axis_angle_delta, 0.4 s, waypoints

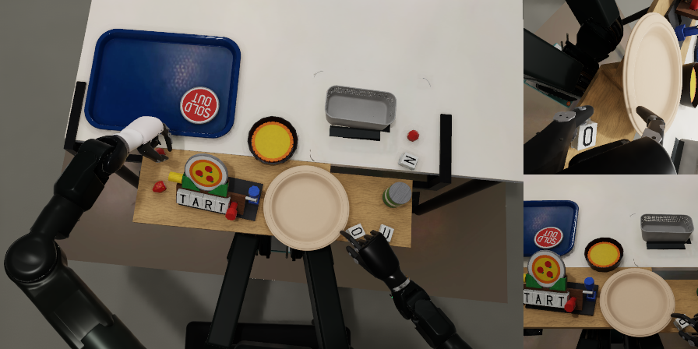R 338 -152 13, 37 62 -69, 58 43 70, 53, tips -1 92 185, 1 156 181, -8 100 123, -30 101 120, -51 110 120. L 498 314 136, -27 -48 -83, 96 -8 -27, 19, tips 12 112 182, 12 147 184, 14 106 127, 37 110 123, 59 116 121. Camera 226 54 1233, 22 2 -98, 9 -100 0

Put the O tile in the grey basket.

right position: 2.2 -3.1 0.4; rotation: -0.29 0.96 -0.05 22.9; gripper: 5.9; thumb: 0.0 0.0 0.0; index: 0.0 -0.1 0.0; ring: 0.0 0.0 0.0
left position: 0.0 0.0 0.0; gripper: 2.5; thumb: 0.0 0.1 0.0; index: 0.0 0.0 0.0; ring: 0.0 0.0 0.0
